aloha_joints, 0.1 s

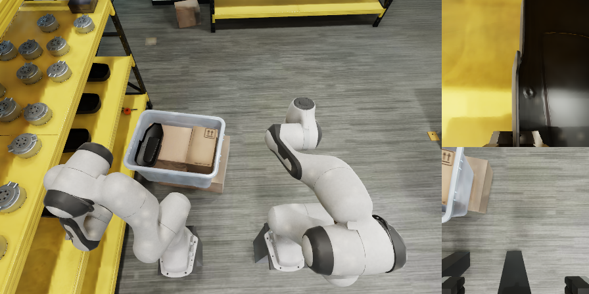R joints -1 -39 1 -159 -1 120 46, 325 -253 315, -1 -1 -100, -1 -100 2, 78. L joints 57 23 18 -154 1 207 26, 109 719 97, 5 51 -86, 100 -1 5, 5. Camera -196 50 1261, 49 -2 -87, -5 -100 -1
[1.003, 0.405, 0.308, -2.696, 0.013, 3.609, 0.455, 0.06, -0.014, -0.680, 0.010, -2.781, -0.009, 2.090, 0.796, 1.00]

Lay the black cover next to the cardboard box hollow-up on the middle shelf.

[1.088, 0.525, 0.253, -2.556, 0.080, 3.610, 0.404, 0.00, -0.014, -0.680, 0.010, -2.781, -0.009, 2.090, 0.796, 1.00]
